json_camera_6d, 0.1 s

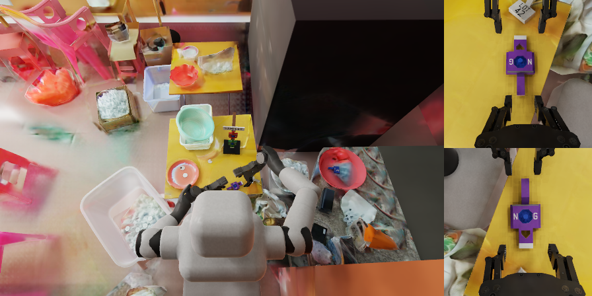R 126 198 1442, -40 58 71, -43 -80 41, 60. L 19 251 1424, 64 5 76, 42 81 -41, 32. Camera 1414, 0 -46 -89
{"right": {"position": [0.126, 0.198, 1.442], "rotation": [-0.811, 0.139, -0.569, -0.429, -0.803, 0.415], "gripper": 0.060}, "left": {"position": [0.019, 0.251, 1.424], "rotation": [0.635, -0.589, -0.499, 0.425, 0.807, -0.410], "gripper": 0.032}}

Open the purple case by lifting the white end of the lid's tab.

{"right": {"position": [0.125, 0.204, 1.450], "rotation": [-0.812, 0.144, -0.566, -0.431, -0.800, 0.416], "gripper": 0.060}, "left": {"position": [0.027, 0.249, 1.434], "rotation": [0.636, -0.588, -0.501, 0.424, 0.808, -0.410], "gripper": 0.032}}
